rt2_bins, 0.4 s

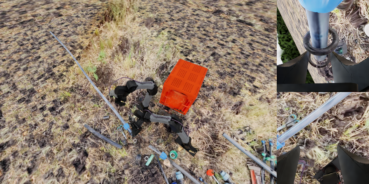R 230 -389 304, 44 -38 -81, -64 -77 1, 68. L 313 -127 140, 87 -3 -49, -49 8 -87, 39. Camera 557 176 1324, -42 -42 -81, -71 70 0

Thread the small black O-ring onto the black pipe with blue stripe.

0 128 128 128 128 128 128 55 127 123 128 128 128 127 255
